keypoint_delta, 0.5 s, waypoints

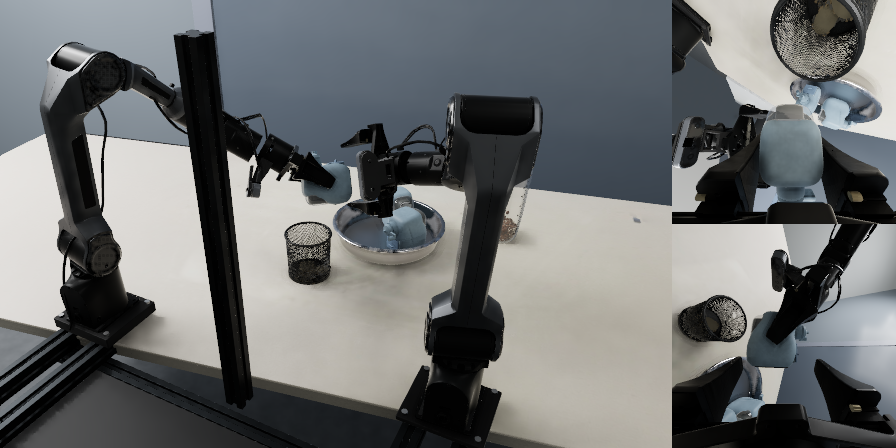R 25 444 940, -72 37 58, -11 -89 43, 99. L -25 465 954, 86 51 -8, -20 46 86, 60. Camera 649, 0 50 86, 100 0 0

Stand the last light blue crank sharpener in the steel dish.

R515494484500505494498499501 L500500500508480464492518535
